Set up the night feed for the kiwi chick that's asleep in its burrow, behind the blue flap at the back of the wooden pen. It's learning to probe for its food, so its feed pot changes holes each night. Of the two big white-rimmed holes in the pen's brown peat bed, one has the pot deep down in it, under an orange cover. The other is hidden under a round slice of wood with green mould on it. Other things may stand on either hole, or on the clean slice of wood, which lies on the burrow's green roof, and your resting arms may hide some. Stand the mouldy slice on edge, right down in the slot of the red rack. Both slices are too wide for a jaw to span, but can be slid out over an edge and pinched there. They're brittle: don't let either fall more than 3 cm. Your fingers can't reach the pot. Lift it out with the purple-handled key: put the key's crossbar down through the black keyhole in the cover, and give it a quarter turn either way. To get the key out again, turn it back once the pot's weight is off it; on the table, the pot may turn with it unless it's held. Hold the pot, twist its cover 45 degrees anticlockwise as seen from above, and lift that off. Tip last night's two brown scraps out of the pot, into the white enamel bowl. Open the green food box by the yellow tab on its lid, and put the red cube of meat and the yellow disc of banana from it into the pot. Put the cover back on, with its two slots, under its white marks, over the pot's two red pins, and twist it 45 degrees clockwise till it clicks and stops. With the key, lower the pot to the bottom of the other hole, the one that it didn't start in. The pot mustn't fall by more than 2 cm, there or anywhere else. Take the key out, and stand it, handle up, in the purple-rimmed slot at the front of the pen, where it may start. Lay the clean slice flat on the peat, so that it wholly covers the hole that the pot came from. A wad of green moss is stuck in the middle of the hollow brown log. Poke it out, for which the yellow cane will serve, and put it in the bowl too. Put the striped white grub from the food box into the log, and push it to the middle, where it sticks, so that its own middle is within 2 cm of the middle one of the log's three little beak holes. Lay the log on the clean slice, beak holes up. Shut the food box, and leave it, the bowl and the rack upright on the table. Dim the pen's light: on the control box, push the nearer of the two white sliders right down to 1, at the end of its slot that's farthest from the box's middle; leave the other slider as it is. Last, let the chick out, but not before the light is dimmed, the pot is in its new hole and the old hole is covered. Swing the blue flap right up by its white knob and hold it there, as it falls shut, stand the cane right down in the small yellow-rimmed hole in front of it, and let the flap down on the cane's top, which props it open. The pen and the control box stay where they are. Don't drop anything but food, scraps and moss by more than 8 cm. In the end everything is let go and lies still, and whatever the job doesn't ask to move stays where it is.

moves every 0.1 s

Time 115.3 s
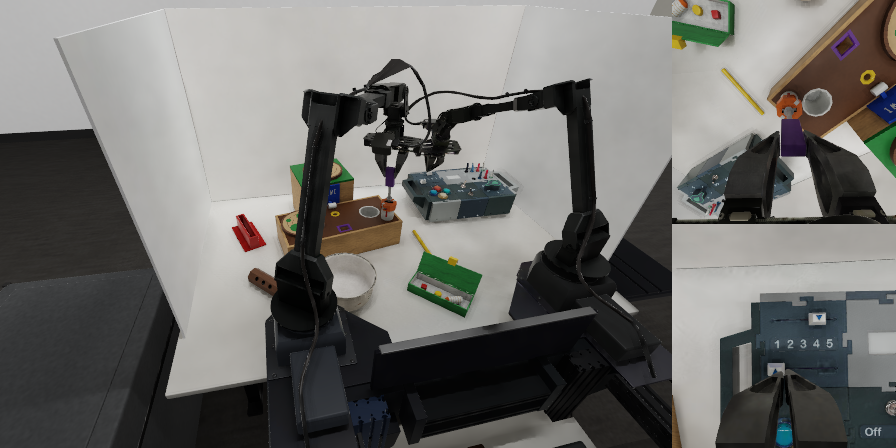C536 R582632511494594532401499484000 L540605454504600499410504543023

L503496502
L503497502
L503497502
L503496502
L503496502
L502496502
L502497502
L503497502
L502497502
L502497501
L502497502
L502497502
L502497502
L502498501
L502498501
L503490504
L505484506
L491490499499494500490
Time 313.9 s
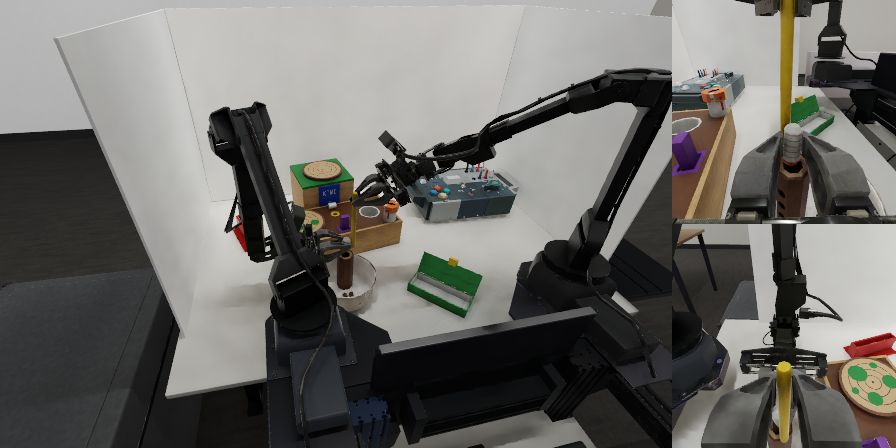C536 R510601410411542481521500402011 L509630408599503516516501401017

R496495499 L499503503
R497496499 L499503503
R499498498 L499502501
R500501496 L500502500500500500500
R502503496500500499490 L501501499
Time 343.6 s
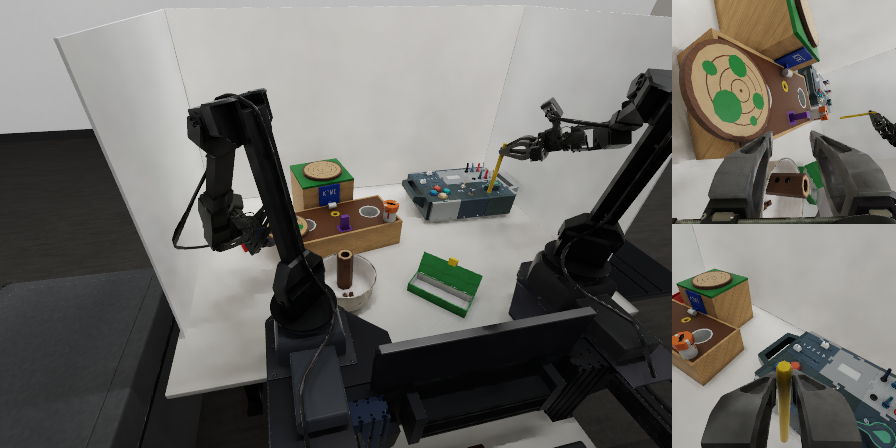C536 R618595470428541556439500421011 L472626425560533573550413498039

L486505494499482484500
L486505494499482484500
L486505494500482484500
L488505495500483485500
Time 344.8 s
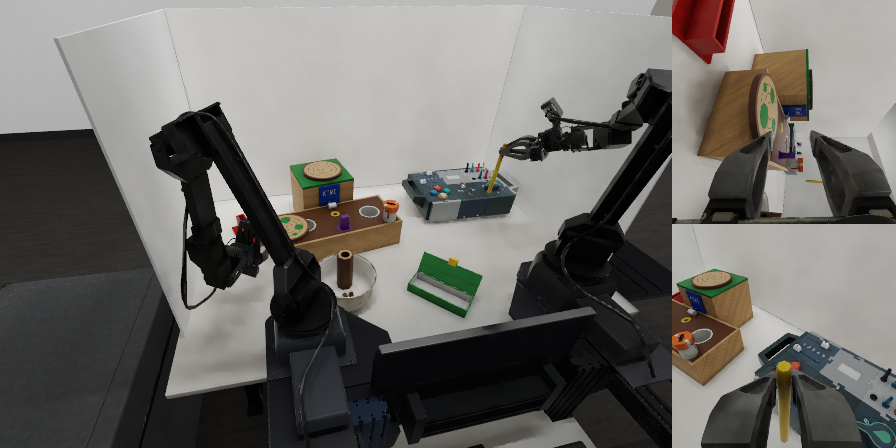C536 R618595470428541556439500421011 L458629421529516595514402512039

L503502499500499497500
L504502499
L504502499
L504502499
L504502499
L504502499
L504502499
L504502499
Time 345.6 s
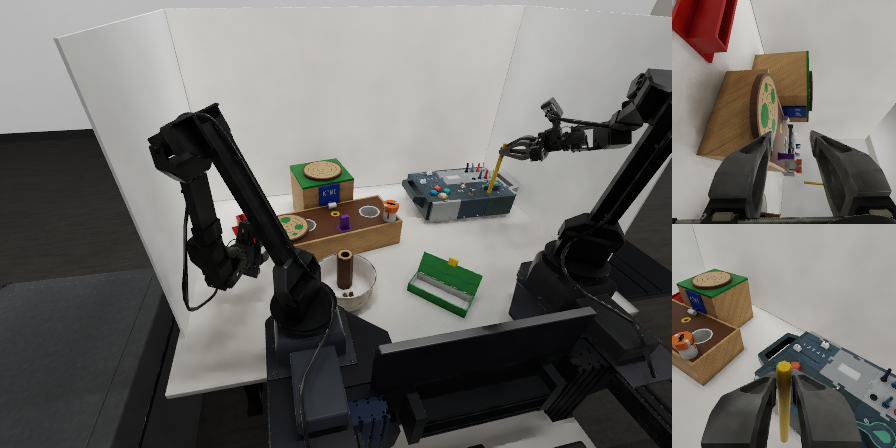C536 R618595470428541556439500421011 L459629421528516595513402512039

L503501499
L502501499
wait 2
L492503500501493495500
L484505501502487491500
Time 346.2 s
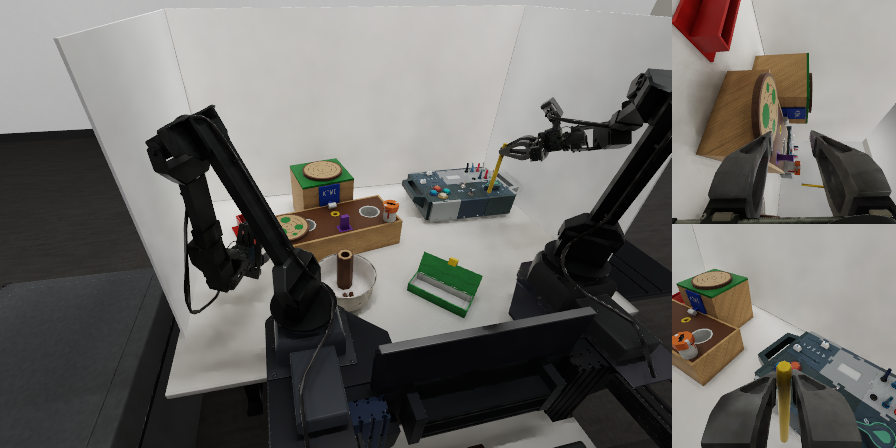C536 R618595470428541556439500421011 L458630421525514596509401512039

L476508504503482490500
L473510506503480490500
L473514514504481493500
L473517522505482496500
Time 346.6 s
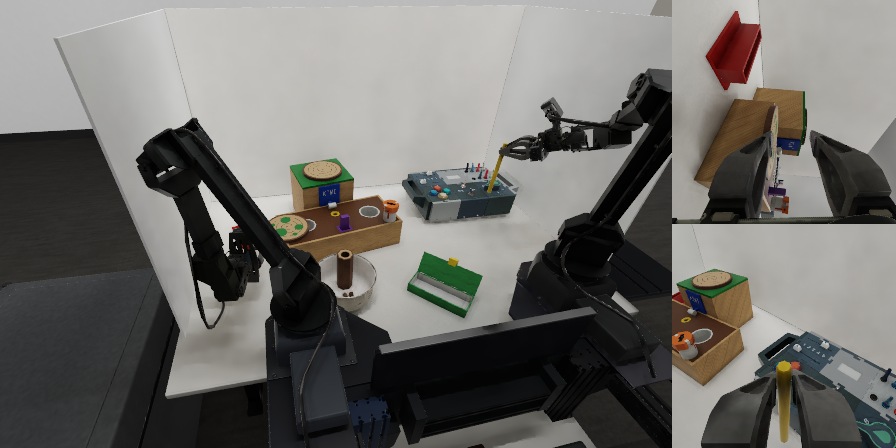C536 R618595470428541556439500421011 L448634424502508600495400508039

L479514523505487499500
L485512524505491502500
L488511524505493504500
L491509524504495505500
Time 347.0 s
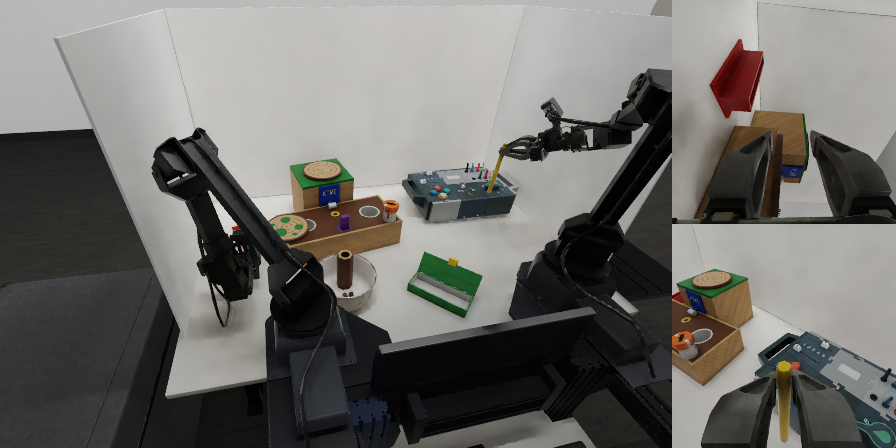C536 R618595470428541556439500421011 L443639432490503599495400502039

L494507521504497505500
L494505517503498504500
L495504514503498503500
L496503512502498503500
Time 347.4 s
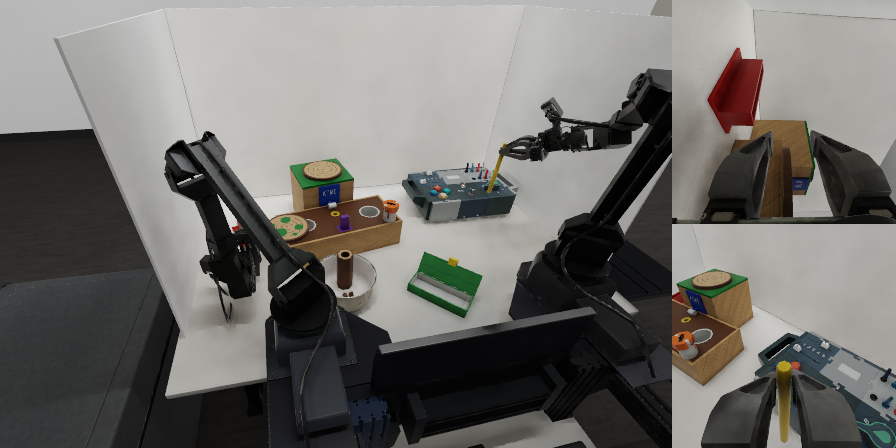C536 R618595470428541556439500421011 L441641437487499599499400499039

L498502511502499503500
L499501508502500502500
L500499506
L499498504
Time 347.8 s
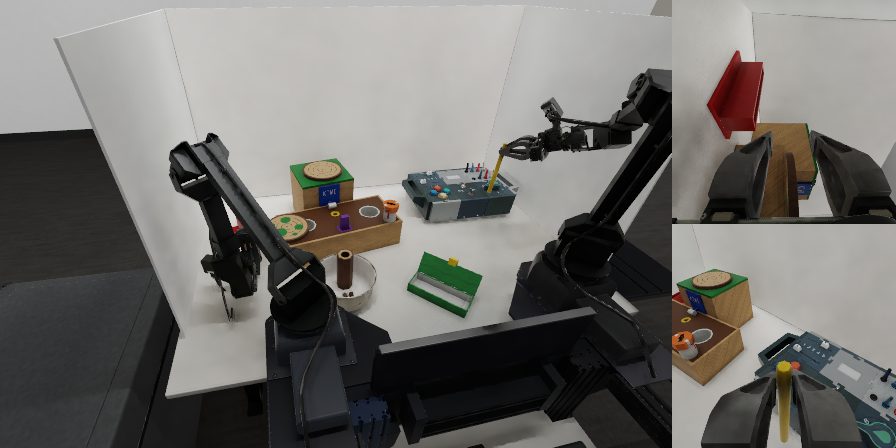C536 R618595470428541556439500421011 L441642438485498599500400498039

L500498503
L500498503
L503499501500501500500
L505500500
L507500498499501499500
L506500499
L505499500
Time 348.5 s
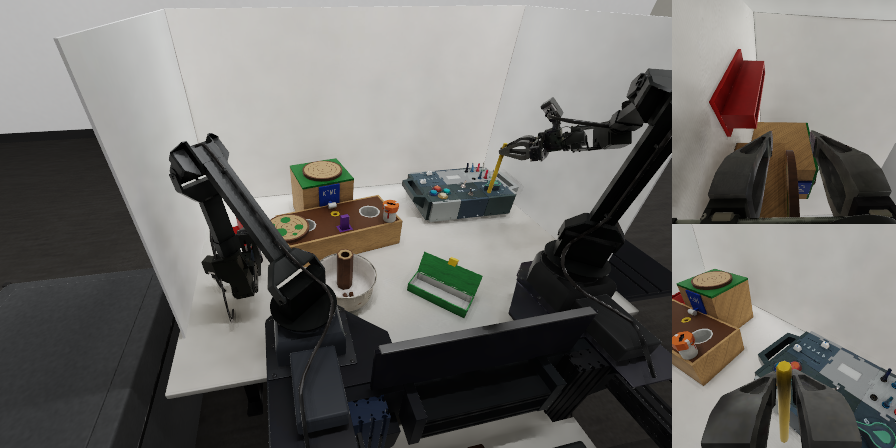C536 R618595470428541556439500421011 L441643438485499599499400499039

L503499501
L503499501
L503499501
L503499501
L503499501
L503499501
L502499501
hold
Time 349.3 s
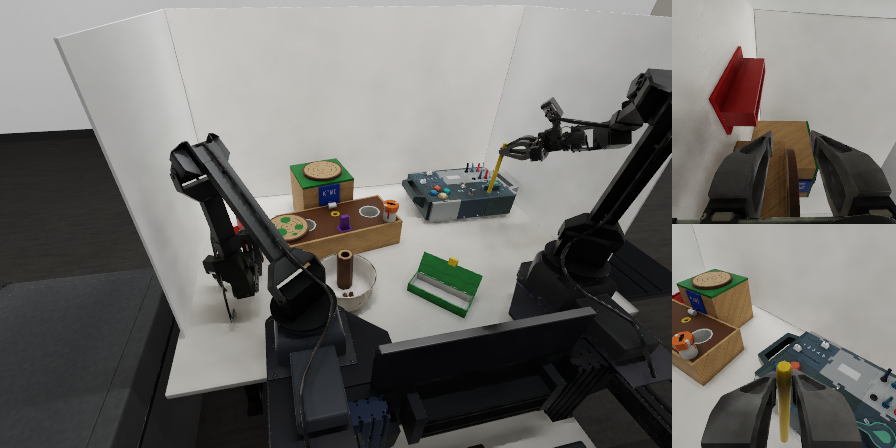C536 R618595470428541556439500421011 L442643438486499599499400499039

hold
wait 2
L507498502500503500500
L513497503500506500500
L518496504501509501500
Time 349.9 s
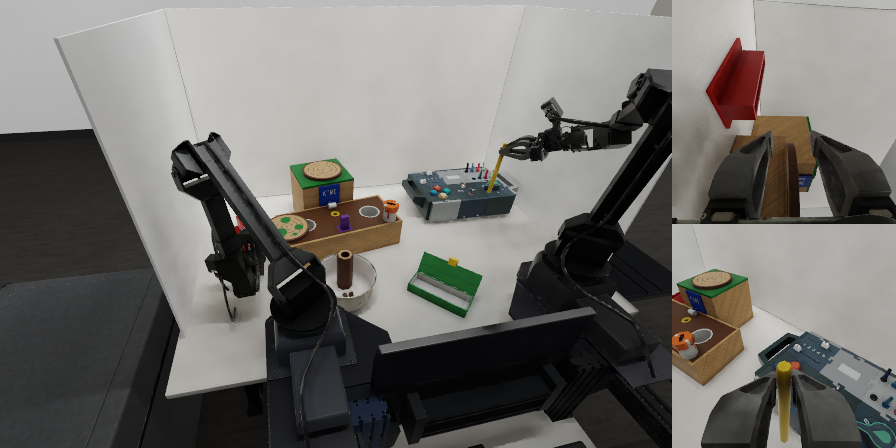C536 R618595470428541556439500421011 L445642438490499600499400499039

L520496504501510501500
L519496504501510501500
L518497505501510501500
L512497504501507501500
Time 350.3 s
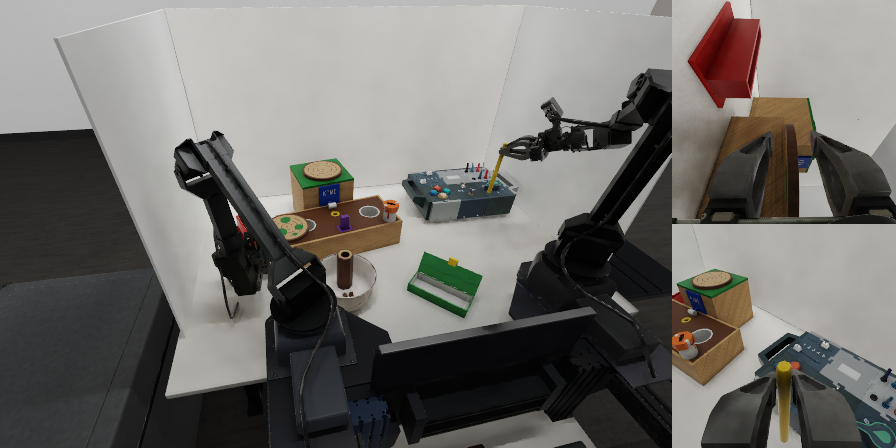C536 R618595470428541556439500421011 L452642439502499600499400499039

L509497503501506501500
L507497503501505501500
L508497504501505501500
L507497504501504501500
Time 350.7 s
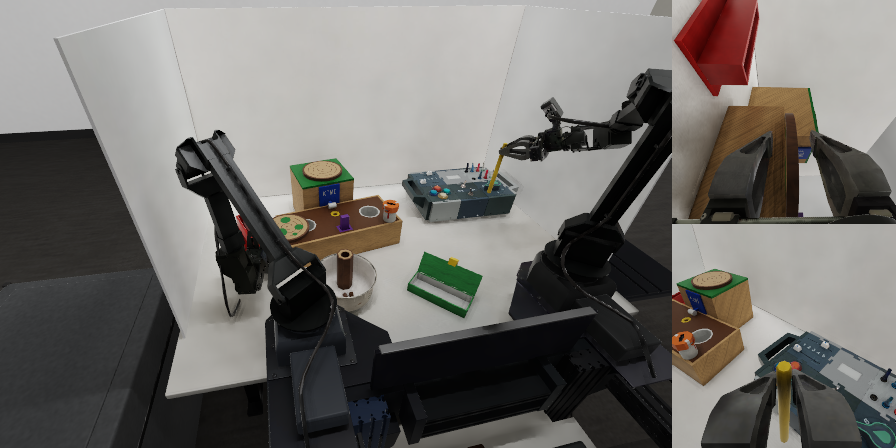C536 R618595470428541556439500421011 L455642440508499600499400499039

L504498504501503501500
L501498503
L498498502
L497498502
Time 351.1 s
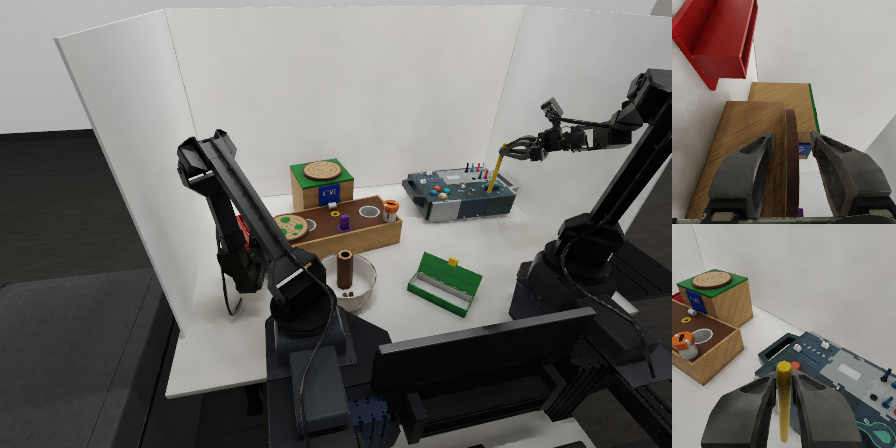C536 R618595470428541556439500421011 L457641440510499599499400499039

L497498502
L498501501
L499503501500500500500
L498504501
L499503501
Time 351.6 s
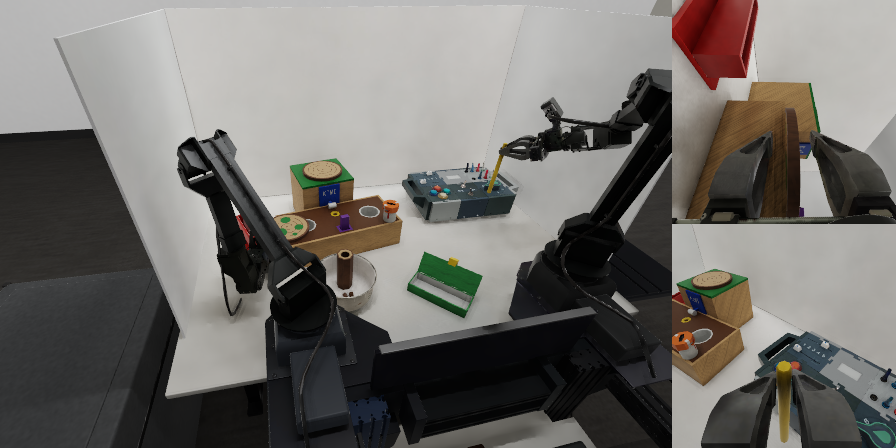C536 R618595470428541556439500421011 L457642440510499599499400499039

L498502501
L498502501
L498502501
L498502501
L498503501
L498502501
L498502501
L498502501
L498502501
L498502501
hold
L498501501
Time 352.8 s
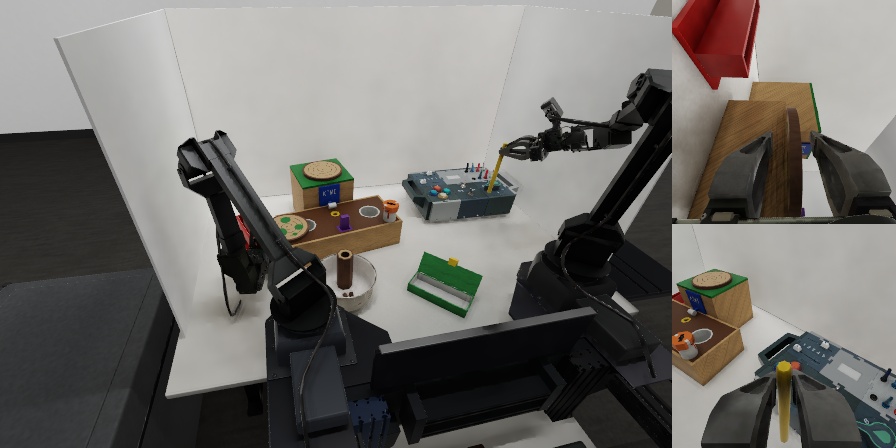C536 R618595470428541556439500421011 L457642440510499599499400499039

L498501501500500500461
L498501501500500500461
L498500501500500500475
L498501501500500500492
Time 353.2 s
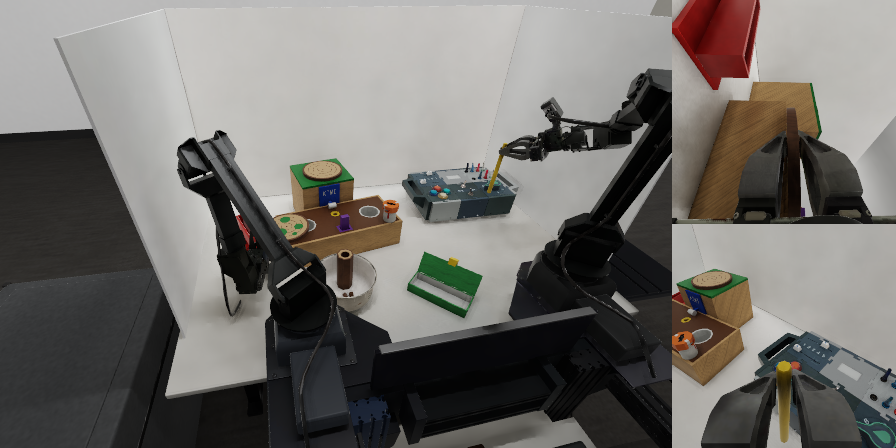C536 R618595470428541556439500421011 L457642440510499599499400500009

L498501501500500500492
L498501501500500500492
hold
hold
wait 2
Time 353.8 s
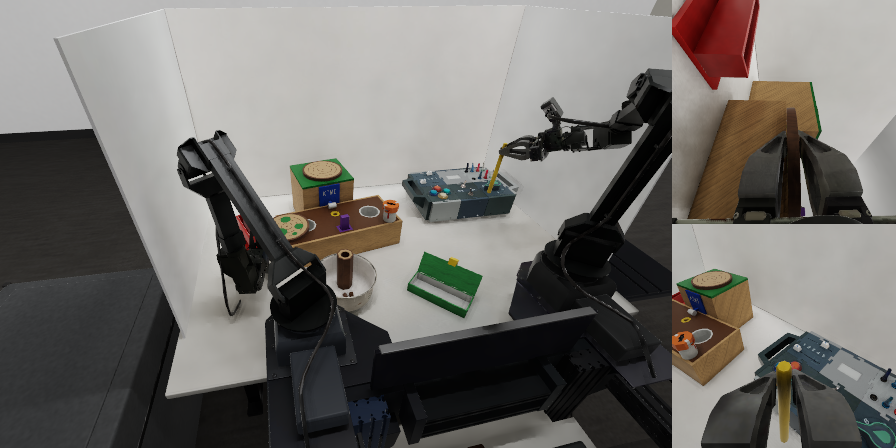C536 R618595470428541556439500421011 L457642440511499599499400499009

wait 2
L501494497499499499492
L502489494498499498492
L500484494
L497482495
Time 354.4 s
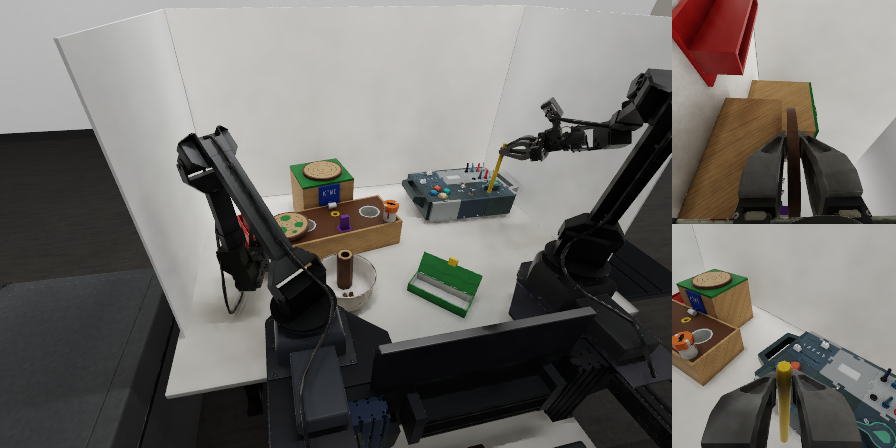C536 R618595470428541556439500421011 L457640440511501599498400501009

L502480485498499507492
L508479474494499514492
L511479470492499518492
L510479471491499519492
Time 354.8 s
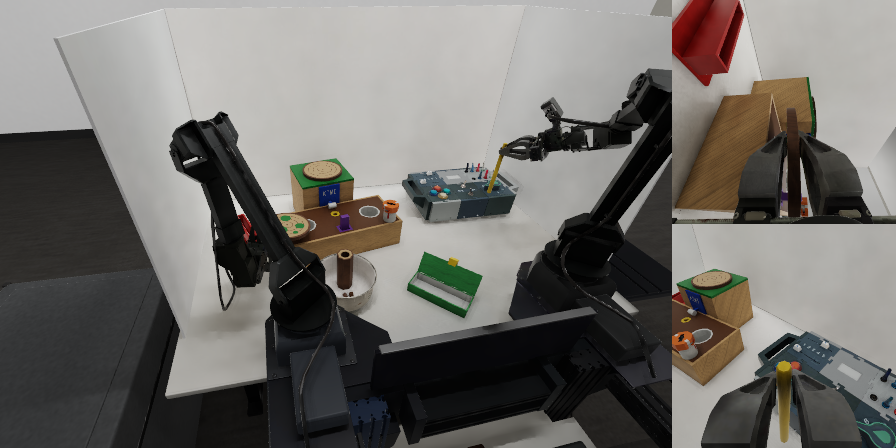C536 R618595470428541556439500421011 L459634432508510599514401509009

L506480476491500519492
L504481480491500519492
L499482487491499519492
L496482493491499519492
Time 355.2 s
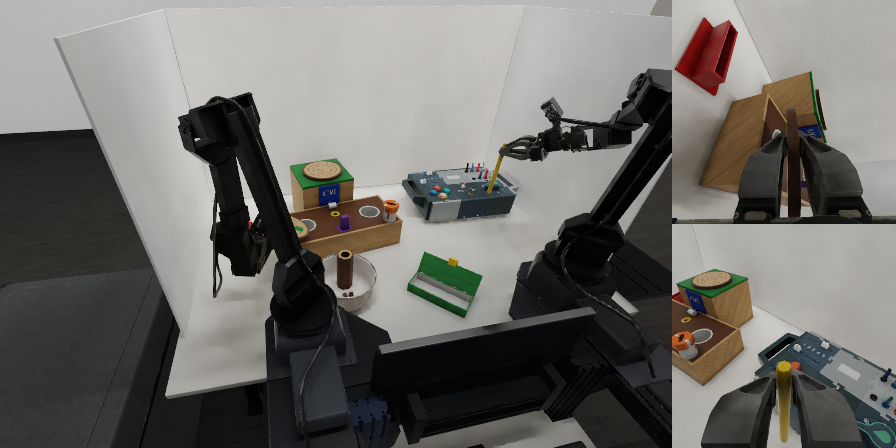C536 R618595470428541556439500421011 L459627427504523597537409520009

L490482500490499520492
L487483505490499519492
L483483513490499519492
L477482519491499519492
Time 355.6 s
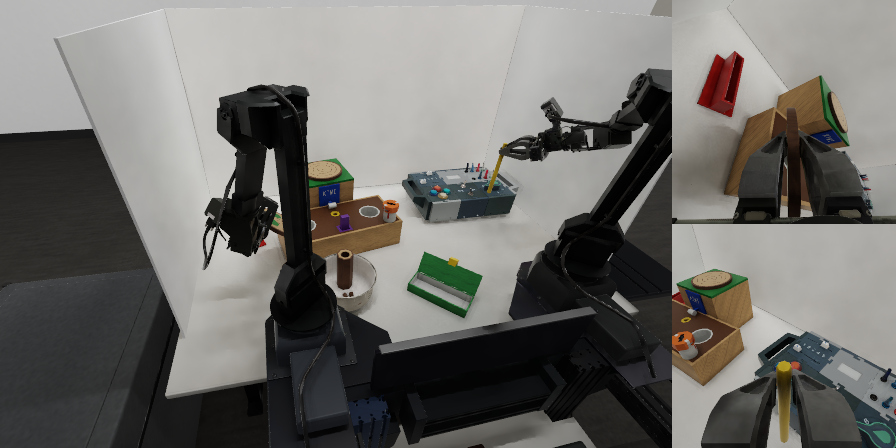C536 R618595470428541556439500421011 L454621428495535593557424532009

L474483525491499519492
L471484528491499519492
L472487530491499519492
L473489531492499520492
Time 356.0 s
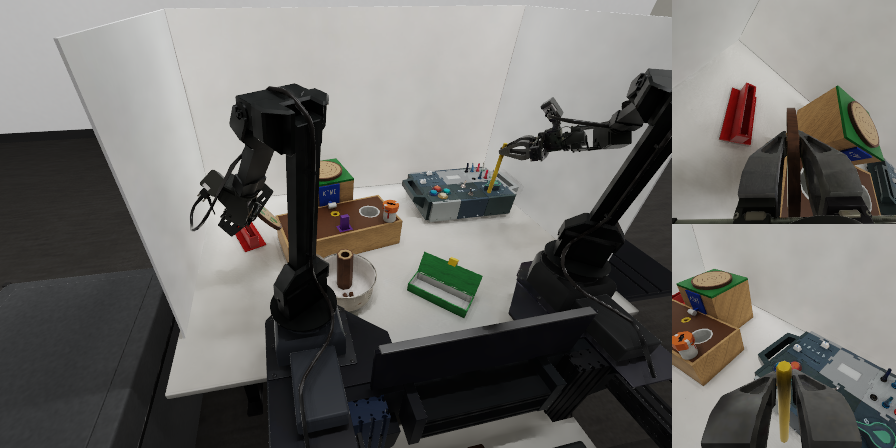C536 R618595470428541556439500421011 L445617437485545588572444541009

L475492533492500520492
L476496533491499519492
L477501534491499519492
L479504535492499518492
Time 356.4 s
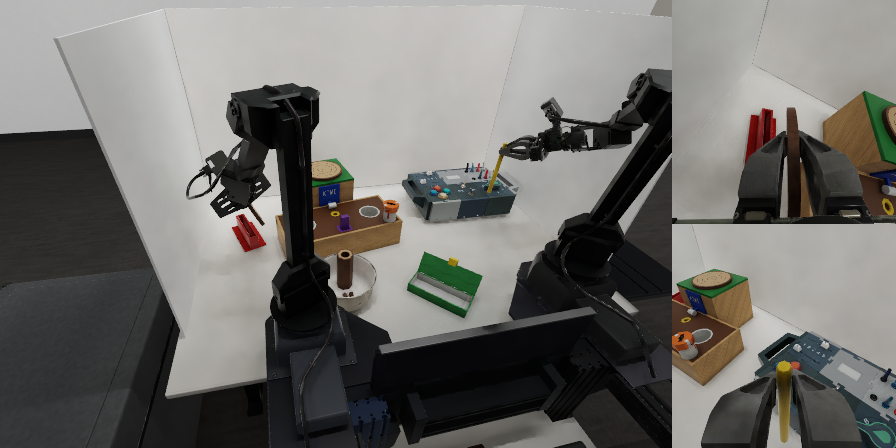C536 R618595470428541556439500421011 L436617447473550582583469546009

L486502525496498510492
L489503522497498508492
L489504522497499509492
L489504523497499509492
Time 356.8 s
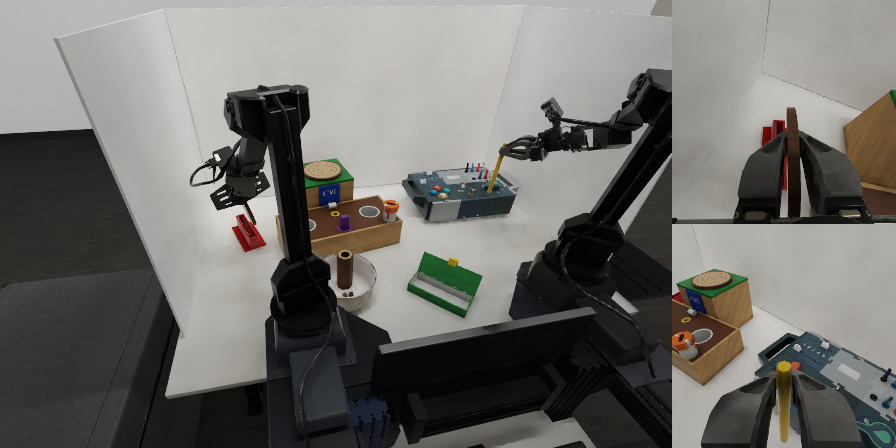C536 R618595470428541556439500421011 L432620454465552578586484548009

L494501517499499505492
L495500514500498504492
L494500514500499505492
L495499515500499505492
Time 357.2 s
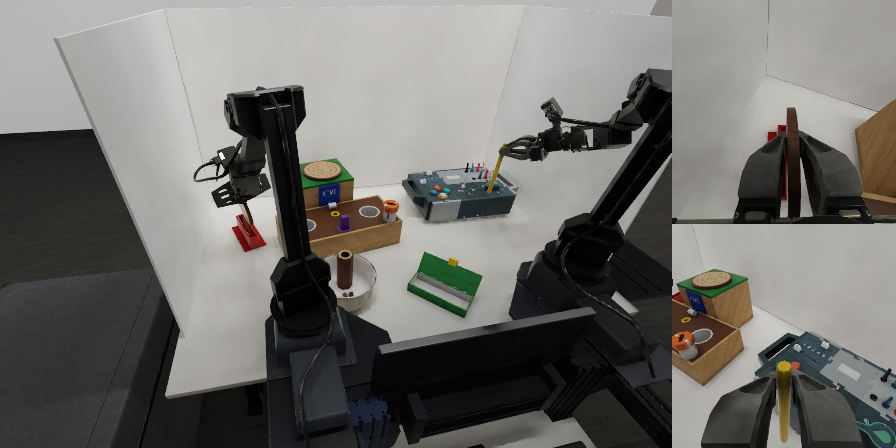C536 R618595470428541556439500421011 L431622457461552576586491550009

L495498514500499504492
L496497513500499504492
L496497512500500504492
L496498512501500504492
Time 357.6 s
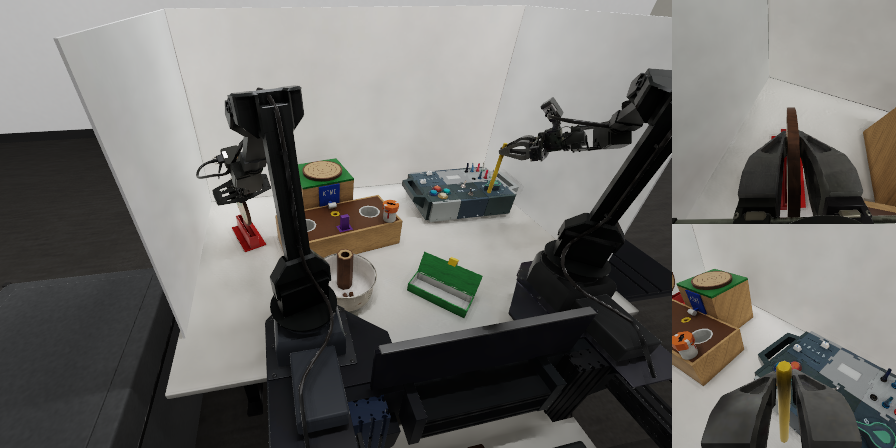C536 R618595470428541556439500421011 L429624460459553574586497550009

L497498511501500503492
L498496509
L499494508
L499494506
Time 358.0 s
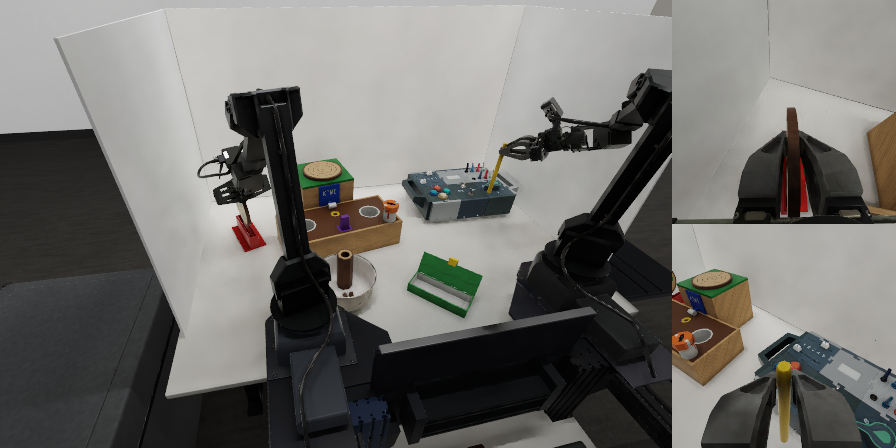C536 R618595470428541556439500421011 L429624461458553574586498551009

L499493506
L499493506
L499493506
L499493506
L499494505
L500495504
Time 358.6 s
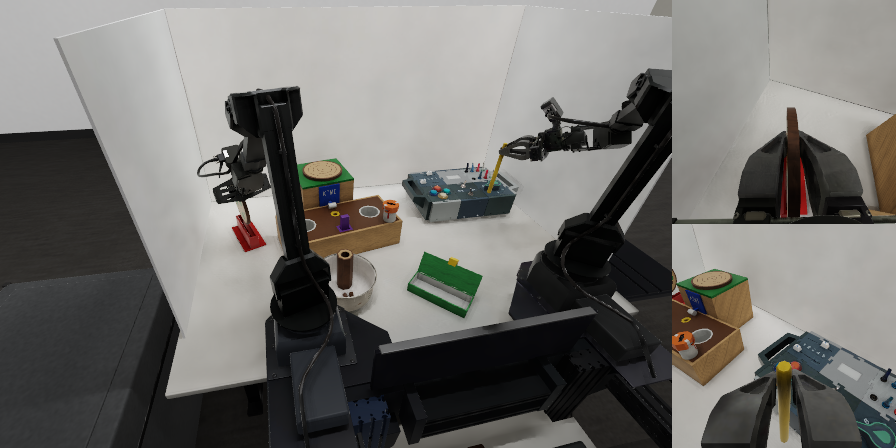C536 R618595470428541556439500421011 L429624462457552574586498551009

L500497503
L500497503
L500497503
L500497502
L500498502
L500498502
L500498502
L500498502
L500498502
L500498502
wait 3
L500504501
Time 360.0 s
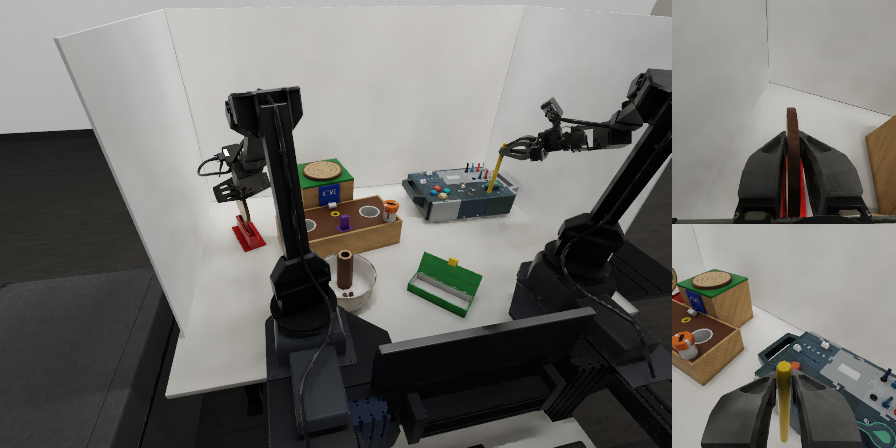C536 R618595470428541556439500421011 L429623463457551575586498551009

L500510501
L500511501
L501512500
L501508499
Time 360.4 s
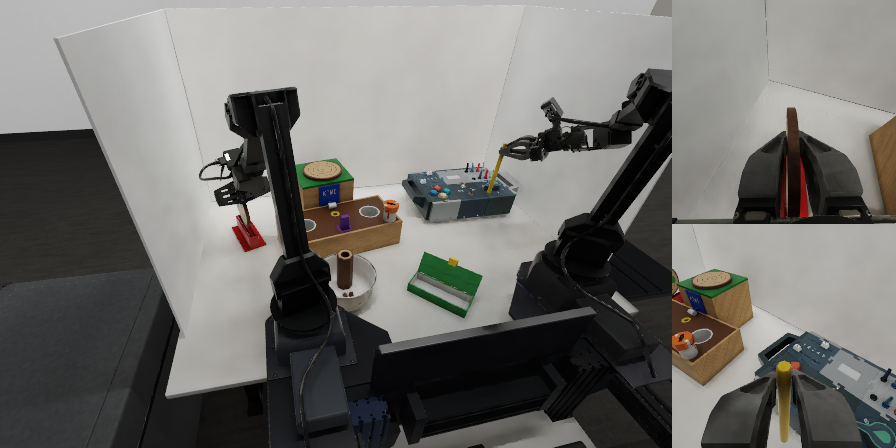C536 R618595470428541556439500421011 L428626463457550575586499550009

L501507499
L500508498
L501508498
L501508498
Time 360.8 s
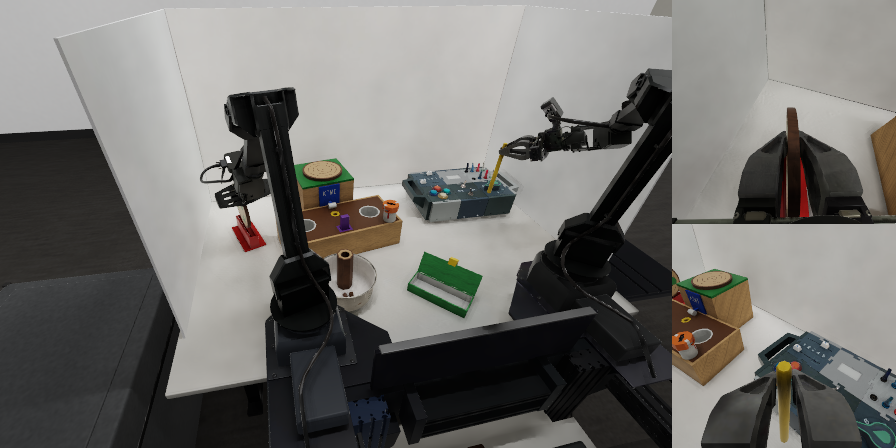C536 R618595470428541556439500421011 L428628463457550575587499550009

L501509498
L501509497
L501505497
L501503497
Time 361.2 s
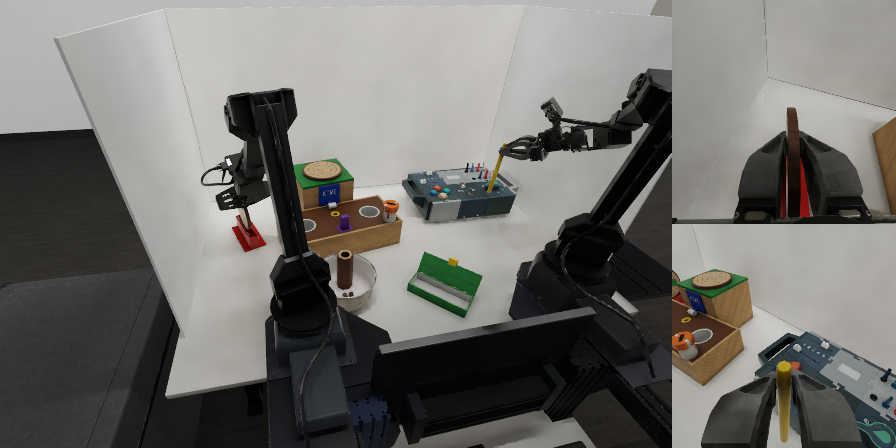C536 R618595470428541556439500421011 L428630464457550575587499550009

L501503497
L501503497
L501503497
L501503497
L501502497
L501502497
L501502497
L501502497
L501502497
hold
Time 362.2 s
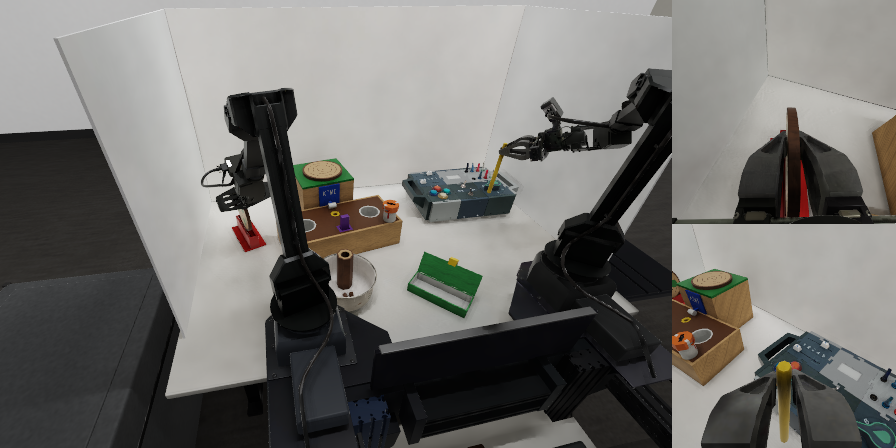C536 R618595470428541556439500421011 L429630463457551575586498550009

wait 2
L500505499
L500510499
L500512498
L500512498
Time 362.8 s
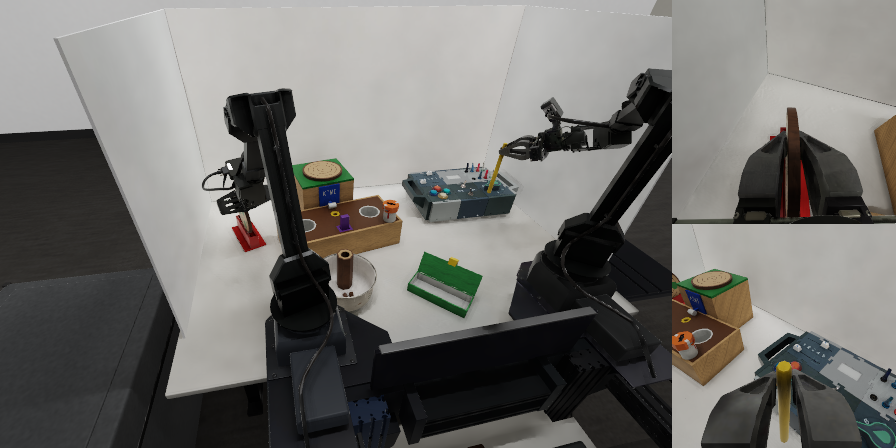C536 R618595470428541556439500421011 L429633463457551575586498550009

L500510498
L500511498
L500510498
L500510498
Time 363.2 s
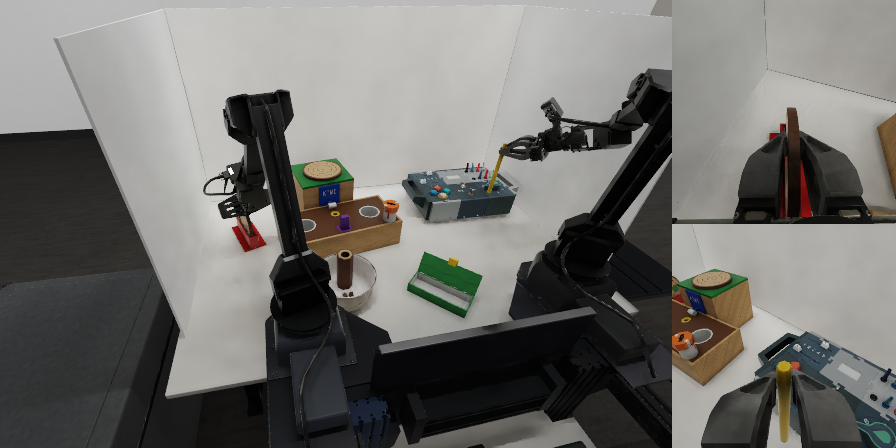C536 R618595470428541556439500421011 L429636463457550575587498550009

L500508499
L500506498
L500503499
L500502499
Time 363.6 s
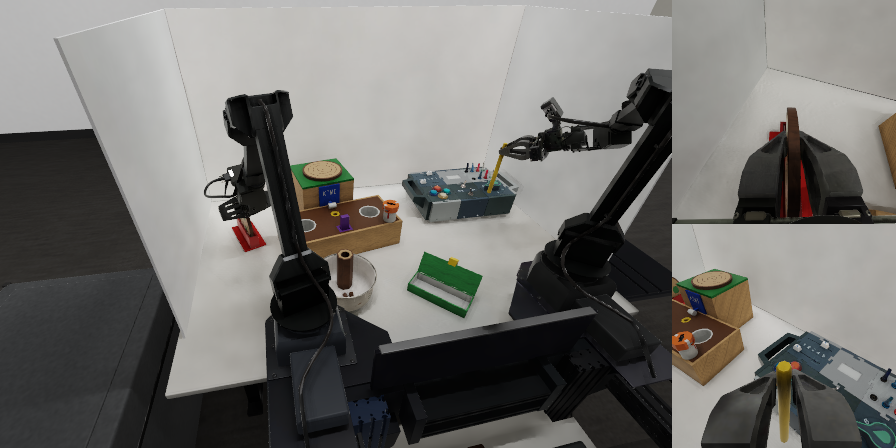C536 R618595470428541556439500421011 L429637462458550575587498550009

L500502499
L500502499
L500502499
L500502499
L500502499
L500502499
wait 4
L499500500500500500526
L499500500500500500526
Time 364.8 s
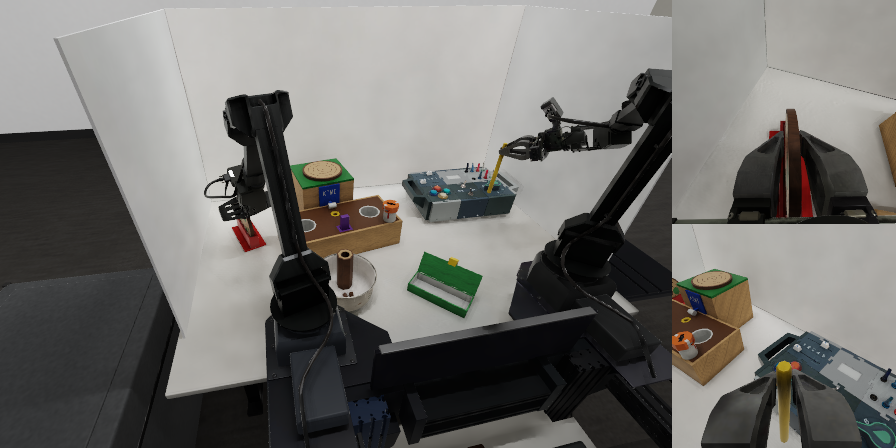C536 R618595470428541556439500421011 L429638462458551575587498550023

L499500500500500500519
hold
hold
hold
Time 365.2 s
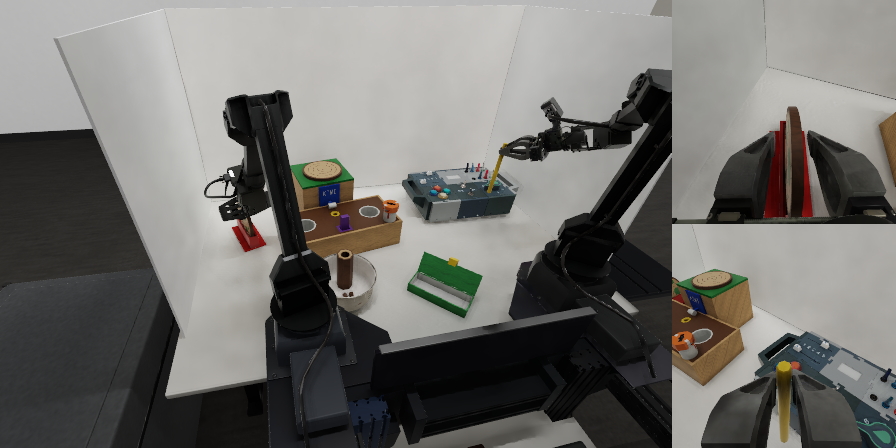C536 R618595470428541556439500421011 L429638462458551575587498550034

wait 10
L499487501501500501500
L498474502502500501500
L499468502
L499469501
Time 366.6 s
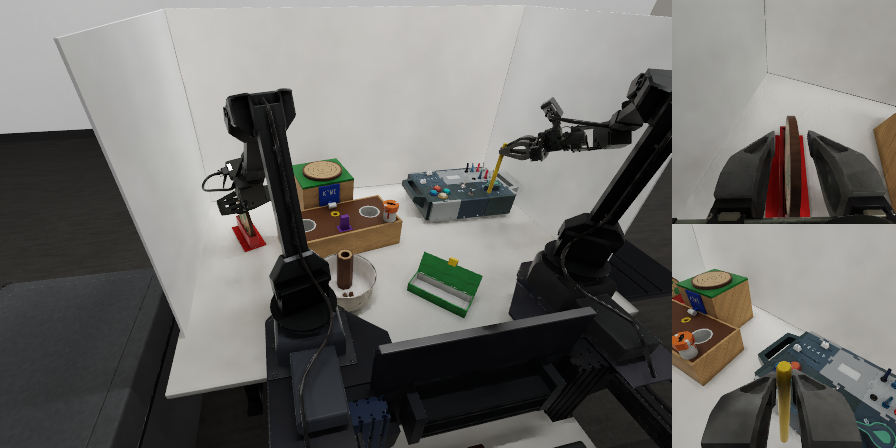C536 R618595470428541556439500421011 L429632462458550575587498550034

L510483497499501498512
L521493494496502494512
L530502490493503491507
L535504490492504490500
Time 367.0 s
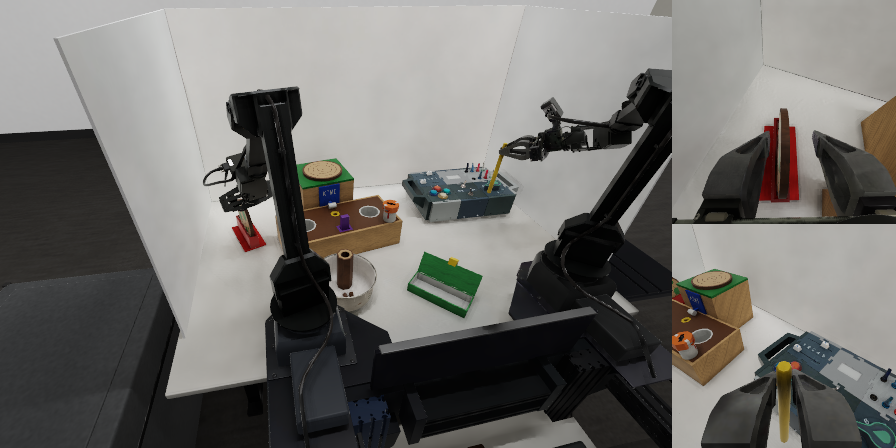C536 R618595470428541556439500421011 L434630460463558573587494550045

L540502492491505489500
L544500492490505488500
L540498494491505490500
L540498493490506491500
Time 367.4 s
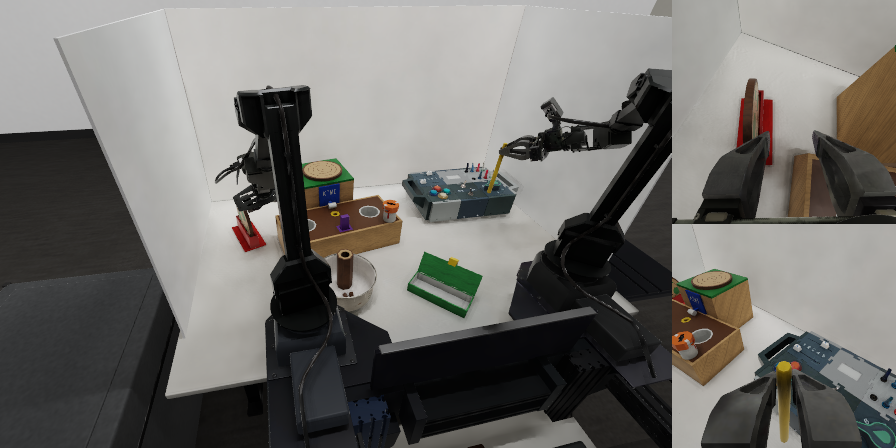C536 R618595470428541556439500421011 L447631457474570567587486548045

L542498492489506491500
L540497494490506491500
L541496495490506491500
L542494495490504490500
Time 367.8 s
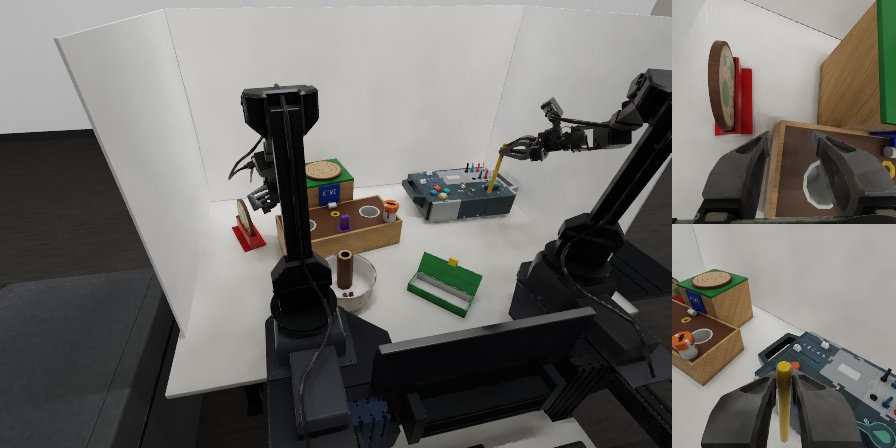C536 R618595470428541556439500421011 L461631453486581557588483545045

L541493495490504492500
L542494495488506494500
L543494495487506494500
L540494495488506495500
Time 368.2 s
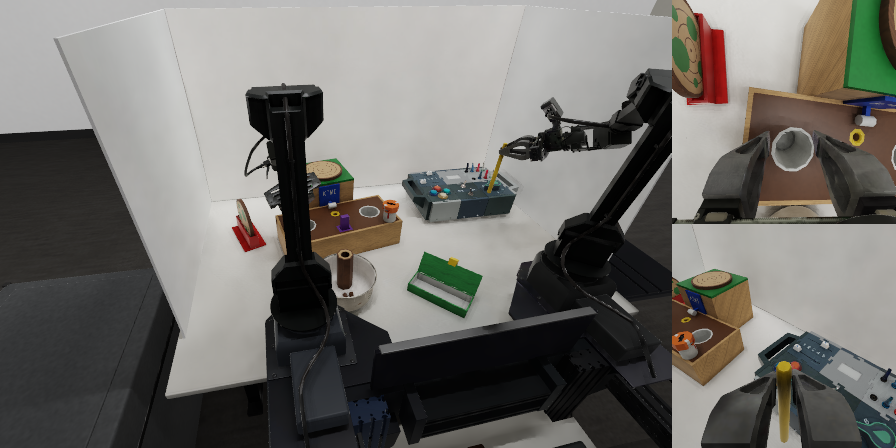C536 R618595470428541556439500421011 L475631450497590544588482544045

L540494494487506496500
L542494494486506497500
L539495494487506498500
L540497494487507499500
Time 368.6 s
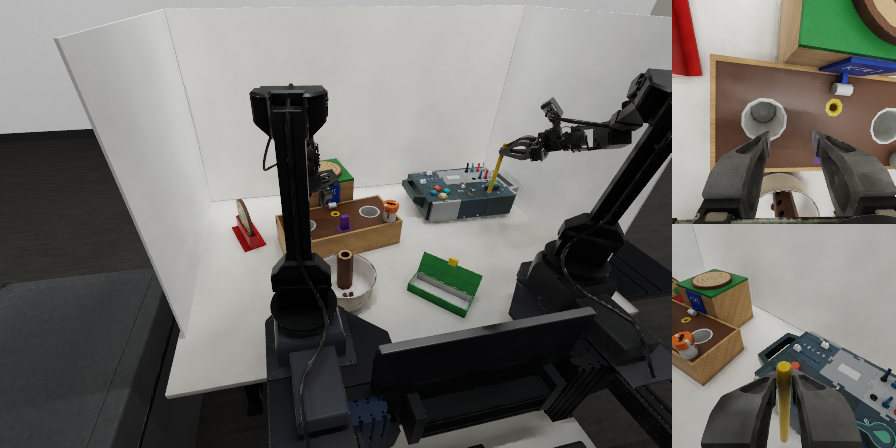C536 R618595470428541556439500421011 L488629447503596528590485542045

L538498493486506500500
L536498494487506501500
L524498497492504501500
L519498497493504501500
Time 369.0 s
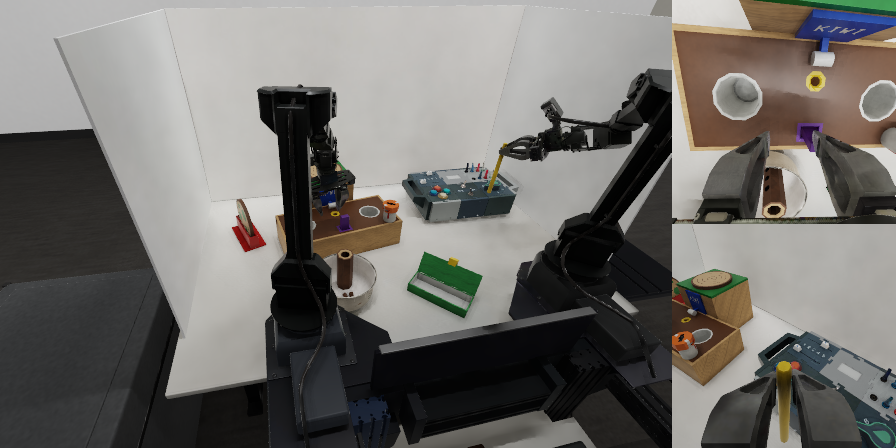C536 R618595470428541556439500421011 L498629445503599515592491539045

L517498498493503501500
L519498498494503501500
L519498499495503501500
L516498500496503501500
